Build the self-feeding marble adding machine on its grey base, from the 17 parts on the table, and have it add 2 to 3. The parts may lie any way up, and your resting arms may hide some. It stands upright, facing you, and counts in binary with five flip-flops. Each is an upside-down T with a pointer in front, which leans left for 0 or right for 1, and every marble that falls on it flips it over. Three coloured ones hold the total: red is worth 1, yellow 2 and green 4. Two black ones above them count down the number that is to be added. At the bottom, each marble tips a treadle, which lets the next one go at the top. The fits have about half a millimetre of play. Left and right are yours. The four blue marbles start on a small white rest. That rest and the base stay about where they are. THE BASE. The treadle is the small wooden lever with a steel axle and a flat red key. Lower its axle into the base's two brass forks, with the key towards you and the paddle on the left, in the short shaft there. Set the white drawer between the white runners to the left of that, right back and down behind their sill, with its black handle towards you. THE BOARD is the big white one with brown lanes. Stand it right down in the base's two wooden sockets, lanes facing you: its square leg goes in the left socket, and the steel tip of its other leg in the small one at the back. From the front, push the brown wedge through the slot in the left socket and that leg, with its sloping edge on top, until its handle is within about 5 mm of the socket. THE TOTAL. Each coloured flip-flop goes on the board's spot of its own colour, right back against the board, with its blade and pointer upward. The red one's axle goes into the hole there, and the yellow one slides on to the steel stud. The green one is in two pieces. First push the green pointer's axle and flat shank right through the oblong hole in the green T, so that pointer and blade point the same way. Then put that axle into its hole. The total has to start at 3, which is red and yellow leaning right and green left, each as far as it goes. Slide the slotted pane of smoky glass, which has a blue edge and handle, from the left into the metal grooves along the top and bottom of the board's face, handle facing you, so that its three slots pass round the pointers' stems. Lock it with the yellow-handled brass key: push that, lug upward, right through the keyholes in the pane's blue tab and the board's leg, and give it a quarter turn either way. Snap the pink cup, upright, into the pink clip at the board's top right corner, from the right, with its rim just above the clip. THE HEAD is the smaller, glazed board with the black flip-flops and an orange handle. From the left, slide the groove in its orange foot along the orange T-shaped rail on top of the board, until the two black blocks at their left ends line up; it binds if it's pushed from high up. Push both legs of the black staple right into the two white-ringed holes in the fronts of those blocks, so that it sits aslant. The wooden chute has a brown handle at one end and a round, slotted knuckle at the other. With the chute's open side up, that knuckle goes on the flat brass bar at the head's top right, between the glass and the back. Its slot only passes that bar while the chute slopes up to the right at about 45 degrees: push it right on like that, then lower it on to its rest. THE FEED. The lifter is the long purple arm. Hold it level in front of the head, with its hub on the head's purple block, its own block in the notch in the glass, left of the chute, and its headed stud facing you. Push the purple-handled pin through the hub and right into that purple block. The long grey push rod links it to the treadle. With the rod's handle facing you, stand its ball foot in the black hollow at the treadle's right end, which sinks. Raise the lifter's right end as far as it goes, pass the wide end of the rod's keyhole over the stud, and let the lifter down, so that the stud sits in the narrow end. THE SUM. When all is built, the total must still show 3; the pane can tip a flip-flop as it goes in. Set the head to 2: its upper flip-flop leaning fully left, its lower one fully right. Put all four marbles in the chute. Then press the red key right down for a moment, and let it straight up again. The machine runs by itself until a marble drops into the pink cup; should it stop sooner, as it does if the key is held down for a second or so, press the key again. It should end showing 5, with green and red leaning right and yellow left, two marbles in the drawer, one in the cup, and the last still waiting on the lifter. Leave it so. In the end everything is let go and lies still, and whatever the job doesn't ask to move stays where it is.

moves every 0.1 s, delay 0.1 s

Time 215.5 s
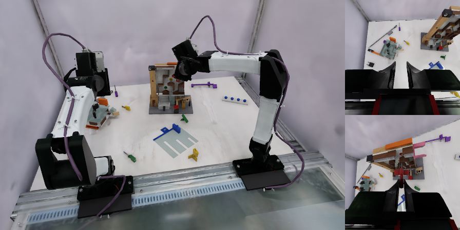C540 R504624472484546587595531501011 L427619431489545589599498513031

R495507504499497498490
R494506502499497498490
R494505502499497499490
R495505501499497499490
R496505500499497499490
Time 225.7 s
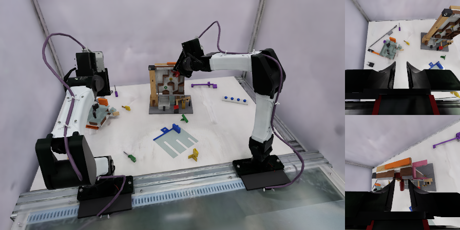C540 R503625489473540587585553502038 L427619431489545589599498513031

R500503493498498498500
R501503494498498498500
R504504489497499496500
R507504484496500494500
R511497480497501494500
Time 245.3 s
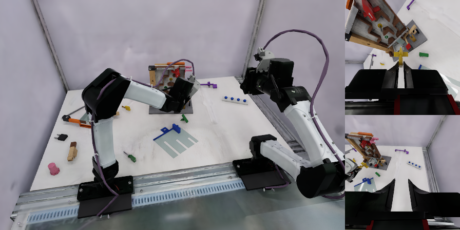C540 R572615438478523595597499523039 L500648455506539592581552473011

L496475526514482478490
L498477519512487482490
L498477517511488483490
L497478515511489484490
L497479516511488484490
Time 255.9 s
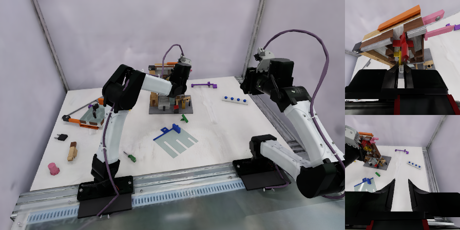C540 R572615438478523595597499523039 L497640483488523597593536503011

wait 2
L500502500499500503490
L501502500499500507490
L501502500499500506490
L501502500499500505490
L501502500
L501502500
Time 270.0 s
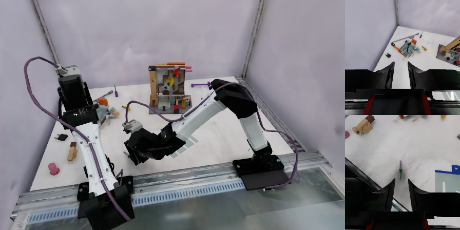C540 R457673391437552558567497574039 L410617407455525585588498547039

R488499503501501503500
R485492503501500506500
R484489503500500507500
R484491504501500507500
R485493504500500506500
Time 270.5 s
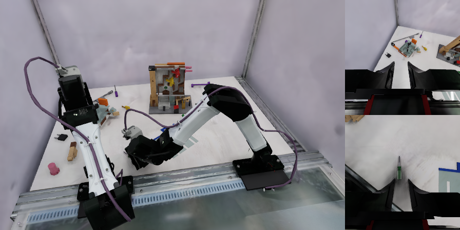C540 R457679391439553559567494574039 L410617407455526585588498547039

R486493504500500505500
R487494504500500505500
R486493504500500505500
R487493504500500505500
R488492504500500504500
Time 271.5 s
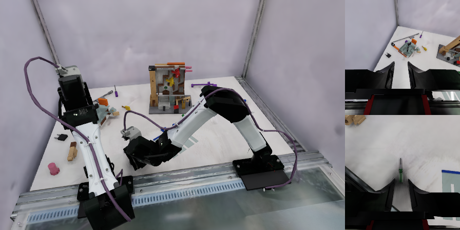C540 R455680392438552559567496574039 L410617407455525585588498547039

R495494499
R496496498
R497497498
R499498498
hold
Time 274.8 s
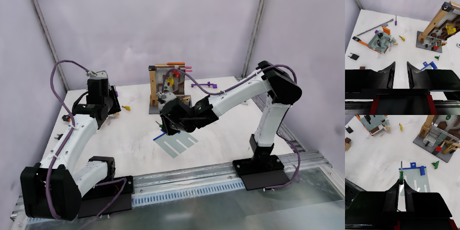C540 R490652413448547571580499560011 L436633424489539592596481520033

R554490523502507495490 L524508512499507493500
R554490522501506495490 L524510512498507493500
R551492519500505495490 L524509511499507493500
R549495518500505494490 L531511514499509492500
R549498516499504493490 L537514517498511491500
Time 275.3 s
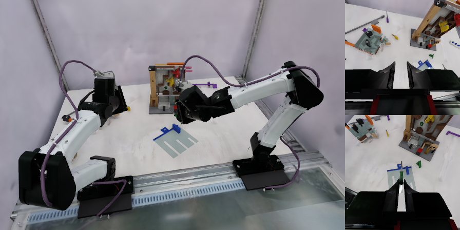C540 R504644422453545576585500553011 L444636428498541591596477512033

R549499516499504493490 L541516520497512490500
R538504511499502493490 L531512516498509491500
R537503510499502493490 L531510515499509491500
R538503510498502493490 L534508516500510490500
R544501514498503493490 L541509520499512489500
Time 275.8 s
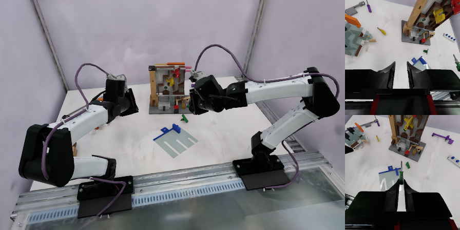C540 R518638430459545579589499547011 L456644435514546588595469501033

R536502510498503494490 L533509515499510491500
R528503506498501495490 L533502517500510490500
R521506503498499494490 L536493521503510489500
R521503504498500495490 L543493527503512488500
R518502503499500496490 L537490524503511489500
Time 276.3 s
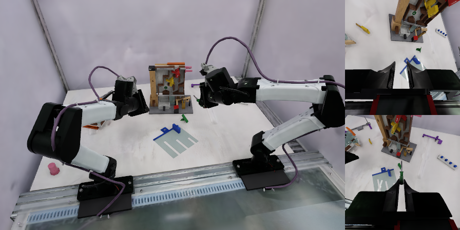C540 R529634435463545582591499541011 L468652440529549582592461492033

R517498503499500497490 L537487525504511488500
R516496505499500498490 L539488525504511487500
R519493507499501498490 L544496527502513487500
R514492505 L537496521502511490500
R520488507500500500490 L537497520502512489500
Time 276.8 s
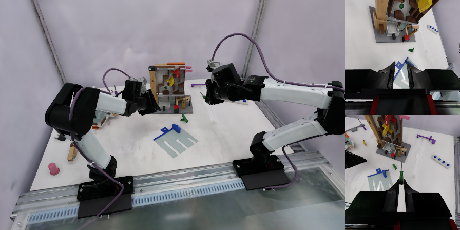C540 R535631438467544583593498538011 L481657447543548576586451482033

R527487511500501500490 L538494522502512489500
R536485515500503499490 L544498526502514487500
R526488510 L536498520501511490500
R523488508499499499490 L535500517501511490500
R525490509498499498490 L535499517501512489500
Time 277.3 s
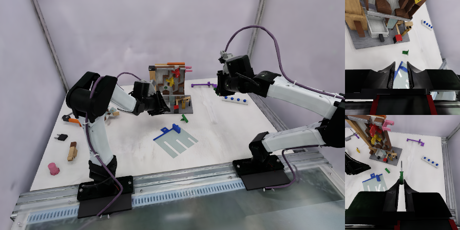C540 R547625445472542586595499531011 L491663453556546569578443475033

R532487513498501498490 L540502522501513488500
R523488509 L532501516501511491500
R518489508499497500490 L525501511500509493500
R516493507499496499490 L519496508501507494500
R519493509498498500490 L517495511502506494500
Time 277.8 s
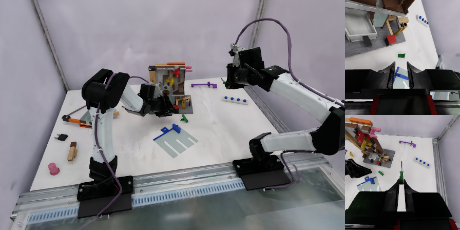C540 R558621450478543588597499525011 L500668457565543562572438469033

R516493509 L514499510501506495500
R506495506498496500490 L511499507501505496500
R504498504499496500490 L509495506501504497500
R503498503499497500490 L507492506502503497500
R504497503 L507490506502502497500
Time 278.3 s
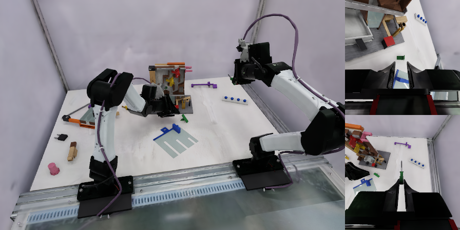C540 R565619454481544588597499522011 L503670459568542560569436466033

R505496504 L506491505501502497500
R504496504500498501490 L506493505501502497500
R504497503 L505493505501502498500
R503497503500499501490 L504494504
R501497502 L503496502
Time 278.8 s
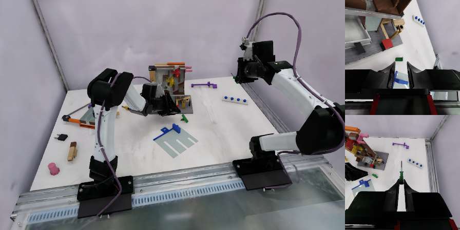C540 R569618456482543588598499520011 L504668460570539560567435464033

R498498502
R497499501
R497499501 L499502499
R497498501 L499502499
R497498501 L499502499
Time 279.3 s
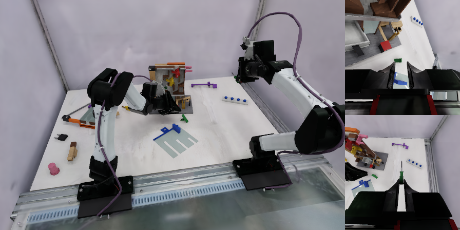C540 R569618456482543588598499520011 L504667460571539559566435463033

R498498501 L499502499
L499502500
L499502499
L499502500
L499502500
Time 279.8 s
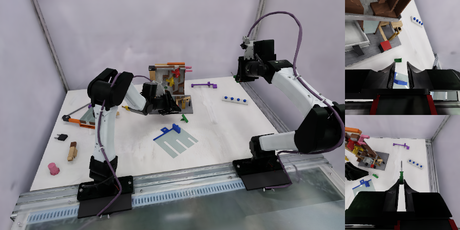C540 R569617456480543588598500522011 L504667460571539559566435463033

hold
hold
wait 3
L506506500
L511510499500500502500
L513511499
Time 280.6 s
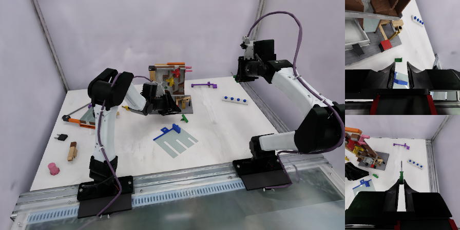C540 R569617456480543588598500522011 L505670460570541558567434465033

L514508501
L512503504504499500500
L509501507504498500500
L508498507505498499500
L508497507505498499500
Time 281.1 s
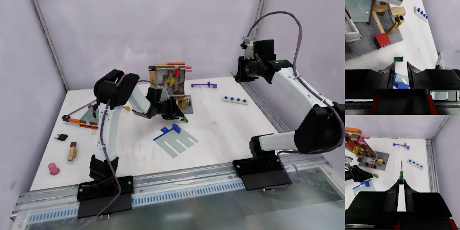C540 R569617456480543588598500522011 L508675458570544556568435465033

L508497507505498499500
L507496507504498499500
L507496506504499499500
L507496506504499498500
L506495506504499498500
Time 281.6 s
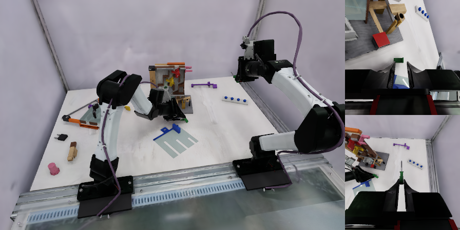C540 R569617456480543588598500522011 L510676459570543557568436465033

L505495505504499499500
L504493505504499499500
L503491506505499499500
L503491506504499499500
L503491505504499499500
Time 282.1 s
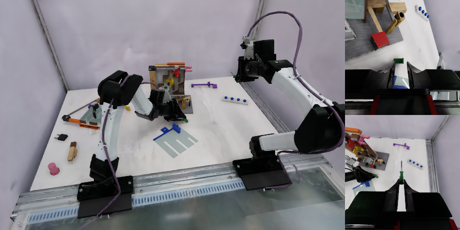C540 R569617456480543588598500522011 L511677459570543557568435465033

L503492505504499499500
L502494503503499499500
L501496502
L500498501
hold
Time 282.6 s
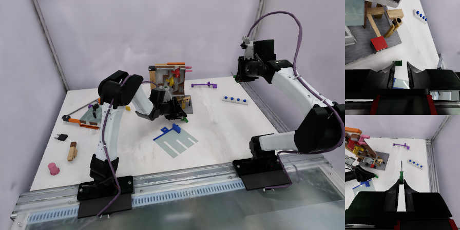C540 R569617456480543588598500522011 L512675460570540559568436464033

hold
L499500499500500500467
L499500499500500500467
L499500499500500500480
L498502499
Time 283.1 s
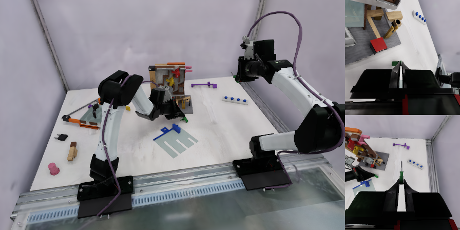C540 R569617456480543588598500522011 L512675460570540560567436464003

L498502498
L498502499
L498502498
L498502498
L498502499
L498502499
L499502499
L499502498
L499502498
L499501499
hold
hold
L499501499
L499501499
hold
hold
L500501498
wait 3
R489500501498504500490 L500488500
R478500502496507501490 L501474501500500499498
R465500502495511501490 L500469502500499498498
R463500502495515501490 L502464505502498497498
R478502501496517501490 L503469507503498496498
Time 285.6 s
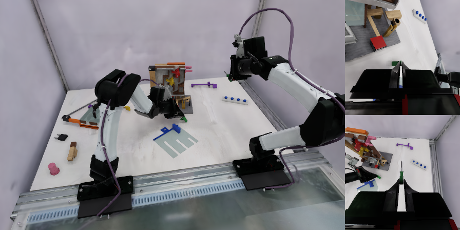C540 R559616457480546587597500523011 L511672459569542559568436465003

R481500500498520500490 L505470507503497495498
R480498498499521500490 L505467508503496494498
R475497497500519500490 L506464508503496493498
R471498497501519499490 L507465508506494493498
R474498496501520498490 L507471508509493495498
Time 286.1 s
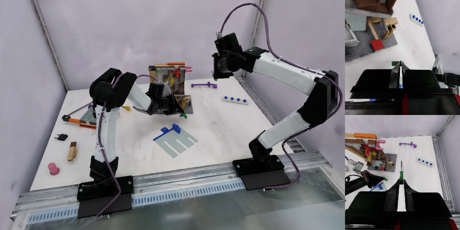C540 R541615457492549587600501509011 L510665459568540561569436465003

R474496496502520498490 L506479506511492496498
R473496495503519497490 L505488505511492499498
R475498494504519497490 L504492508511492501498
R477498493505518496490 L504491511512493502498
R476499492506516495490 L504493512513494503498
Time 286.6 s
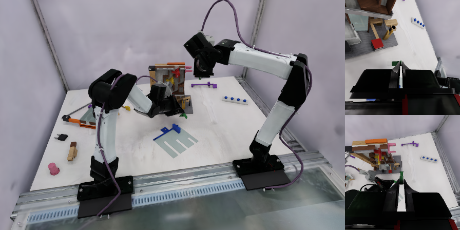C540 R523613456504548588600502495011 L511666458562540568574441467003

R477499492506516494490 L503500510512494504498
R485499493506514494490 L503502508510495503498
R490500493506512494490 L503504508509494504498
R496500493506510494490 L502506508509494505498
R503497494506508494490 L502507507510493507498
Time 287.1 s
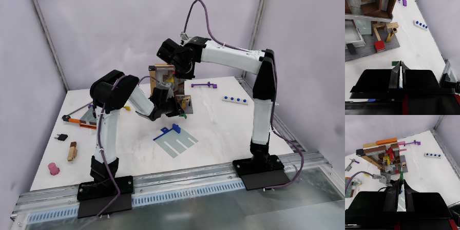C540 R510614454514546588599502483011 L511667458556538573579450465003

R508497496505506494490 L501507505511492508498
R514499496504505493490 L502506505513492509498
R514497498504504493490 L503504505513493510498
R512497498504503493490 L505501506513494510498
R511497499504502493490 L506498507513494509498
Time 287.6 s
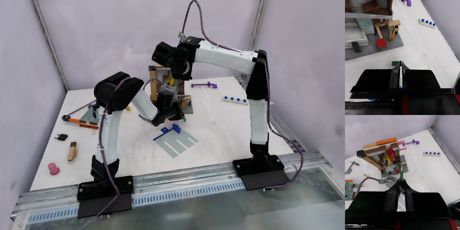C540 R509613454517545588598503480011 L511670456548537579586464465003

R509498499503502493490 L507496508512495507498
R506500499502501495490 L508495508511495506498
R504501499501501496490 L509493509510496504498
L511490509510496503498
L512489509510497502498
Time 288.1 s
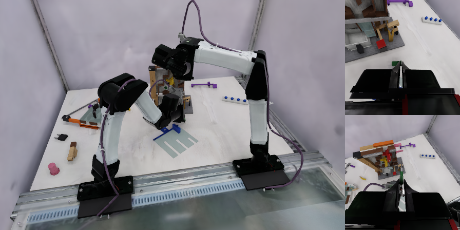C540 R512613453521541589597498478011 L512671455541535584591479464003

L514488509510497502498
L514488508510497503498
L514488507510497504498
L514489505510497504498
L513490504510497505498
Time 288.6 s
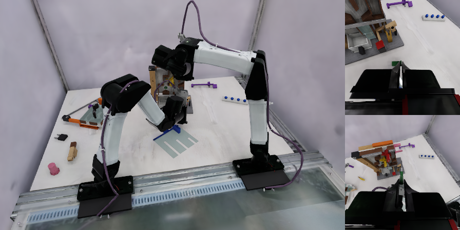C540 R512613453522540589597497477011 L514671454538534586592490463003

L511491505509497503498
L510490507507497500498
L509490510506497498498
L508490510505497496498
L510490510505497495498
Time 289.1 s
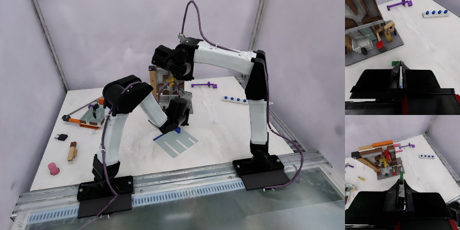C540 R512613453522540589597497477011 L514671453535533588593499463003

L510490509504498495498
L510491508504499495498
L506493505503499496498
L503496502501499497498
hold
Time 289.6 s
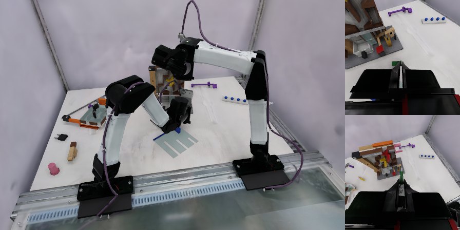C540 R512613453522540589597497477011 L517669455535528590594497465003

hold
L504501497502499503498
L508501495505499507498
L510501493507499511498
L509501492507499514498
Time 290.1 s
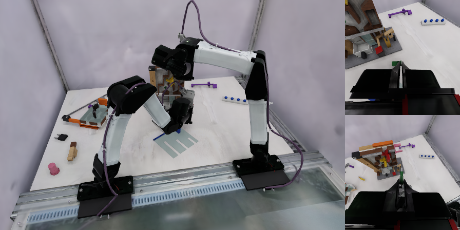C540 R512613453522540589597497477011 L519668454534526590594499465003

L509501497507499518498
L511501501507500521498
L513498515508500520498
L512497526507500519498
L509495534507500518498
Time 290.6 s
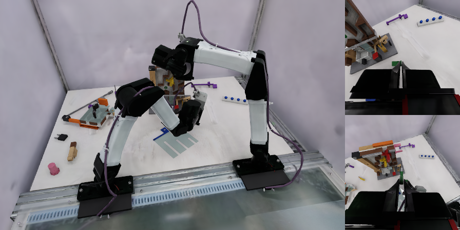C540 R512613453522540589597498477011 L528666455531520593592518465003

L501485538510496513498
L491477541513491509498
L479478537513488507498
L474480531513486506498
L471484523511486507498
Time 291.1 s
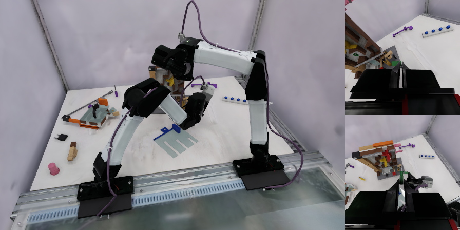C540 R512613453522540589597498477011 L529658468522509597592530476003

L471487520509486508498
L471489517508486510498
L470491517507486511498
L471493515505486512498
L473496513503487513498
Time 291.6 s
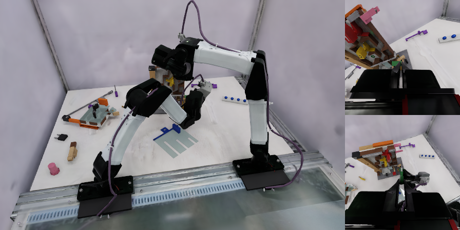C540 R512613453521541589597498478011 L522654473508500600592537493003

L475497510502487515498
L477499508501488516498
L482501505499489518498
L486502503498490519498
L491501500497491519498
